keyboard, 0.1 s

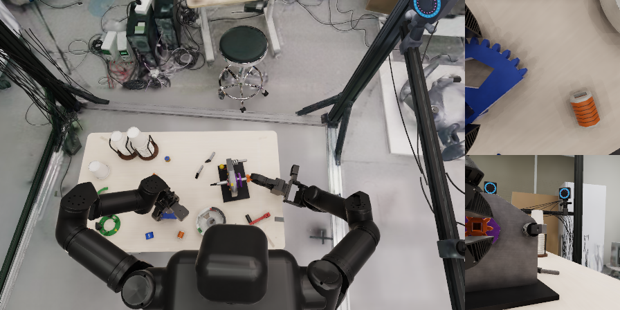R 85 1200 378, -93 -5 36, -5 100 3, 21. L -316 1293 239, -15 97 -17, -64 -23 -74, 89. Camera 1288, -1 93 38, 100 1 0

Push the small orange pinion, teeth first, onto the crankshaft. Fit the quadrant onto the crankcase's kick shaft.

R> a3 x21 L> x41
